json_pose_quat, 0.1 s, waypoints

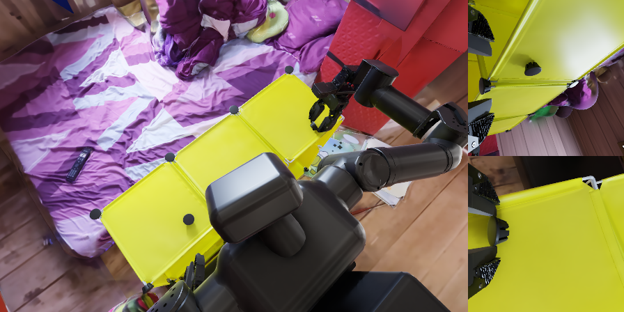R 205 -498 16, -2 40 -92, 94 -32 -15, 40. L 129 175 61, 70 -61 -37, -1 -53 85, 55. Camera 27 103 963, 29 -26 -92, -67 -75 0
{"right": {"position": [0.205, -0.498, 0.016], "rotation": [0.171, -0.804, -0.559, -0.108], "gripper": 0.040}, "left": {"position": [0.129, 0.175, 0.061], "rotation": [0.451, 0.808, 0.179, 0.335], "gripper": 0.055}}

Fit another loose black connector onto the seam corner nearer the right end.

{"right": {"position": [0.204, -0.497, 0.014], "rotation": [0.172, -0.803, -0.560, -0.108], "gripper": 0.025}, "left": {"position": [0.129, 0.175, 0.060], "rotation": [0.450, 0.808, 0.179, 0.335], "gripper": 0.056}}
